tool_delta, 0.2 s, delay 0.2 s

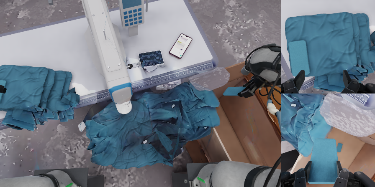R 469 796 322, -15 99 -2, 64 11 76, 52. L -571 727 294, 7 98 17, 98 -4 -18, 78. Camera 926, 1 93 36, 100 -1 0

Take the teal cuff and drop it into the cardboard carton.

R400561586488491522460 L472417560507499485499
